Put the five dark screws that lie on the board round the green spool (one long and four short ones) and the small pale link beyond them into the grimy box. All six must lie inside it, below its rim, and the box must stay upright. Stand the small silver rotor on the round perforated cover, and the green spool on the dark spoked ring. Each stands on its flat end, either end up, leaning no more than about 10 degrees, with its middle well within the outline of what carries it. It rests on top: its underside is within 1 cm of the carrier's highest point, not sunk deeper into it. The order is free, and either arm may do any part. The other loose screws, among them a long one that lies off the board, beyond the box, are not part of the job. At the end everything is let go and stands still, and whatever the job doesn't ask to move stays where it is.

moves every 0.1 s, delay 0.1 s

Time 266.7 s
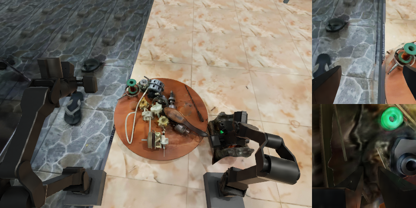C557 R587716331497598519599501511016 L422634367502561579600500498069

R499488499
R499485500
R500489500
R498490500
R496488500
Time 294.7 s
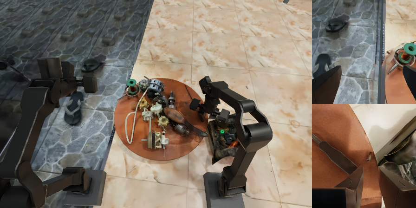C557 R568699359513599501584490447016 L422634368502561579600500498069

hold
R502504501500503500500
R503508503501505501500
R504511504500506500500
R504511503500506500500
R502509502500504500500
R501509502
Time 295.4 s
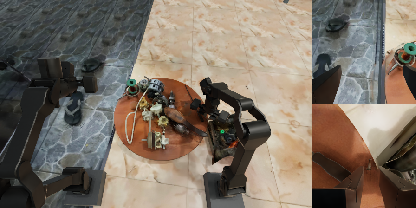C557 R570703360513599500579490440016 L422634368502561579600500498069

R501509501
R500508500
R500505500500500500483
R500502500500500500483
R500500500500500500495
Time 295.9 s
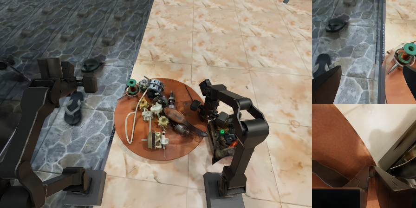C557 R570706361513599500579490439005 L422634368502561579600500498069

hold
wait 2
R500496499
R500490499
R498486498
R496485497
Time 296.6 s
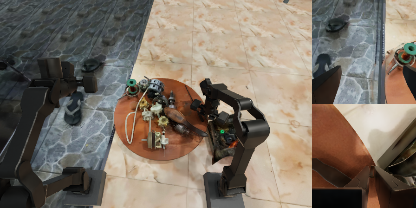C557 R570704360513599500579490440004 L422634368502561579600500498069

R495486495
R496486496
R497492497
R499497499
hold
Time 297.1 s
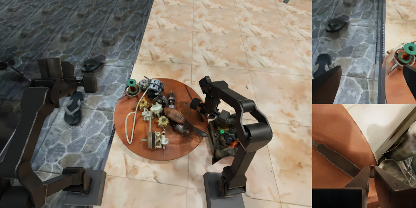C557 R568698359513599500579490440004 L422634368502561579600500498069

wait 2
R501499499500499501496
R505498496500497501496
R508497492501493502496
R511497487501488503496
R514497483501485503496
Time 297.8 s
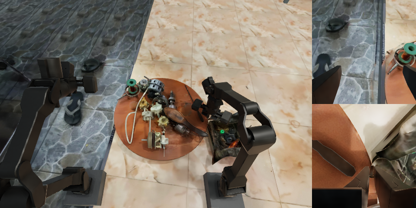C557 R570697356511599501583492445004 L422634368502561579600500498069

R515497480502483503496
R515498477503482503496
R515499475504480503496
R514500475504480502496
R512502475505480501496
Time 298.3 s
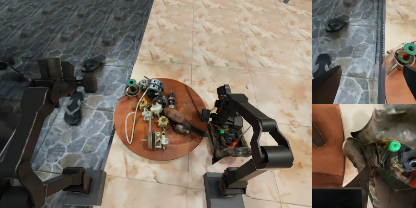C557 R577696345504600508596499472004 L422634368502561579600500498069

R510504475505480501496
R509505477505482501496
R507505481505484500496
R504505484505487499496
R502504489504490499496
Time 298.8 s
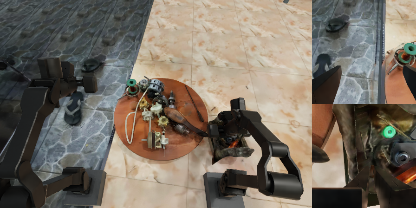C557 R581698333498599516600501503004 L422634368502561579600500498069

R501502493502494499496
R501500498
hold
hold
hold
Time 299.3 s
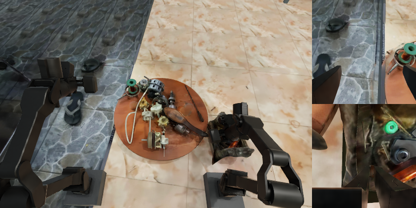C557 R582698331498598519599500510004 L422634368502561579600500498069

hold
R502504501
R505509501
R506513501
R505513501
R505512500
R506512500
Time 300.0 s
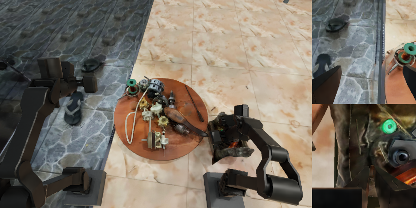C557 R584703331498598519599500510004 L422634368502561579600500498069

R506512500
R505512501
R504512501
R504513501
R503513501
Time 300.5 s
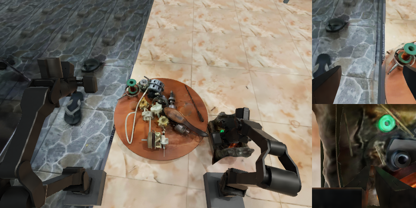C557 R587710331498598519599501510004 L422634368502561579600500498069

R501514500
R500514500
R499513500
R500508500
R500503499500500500514
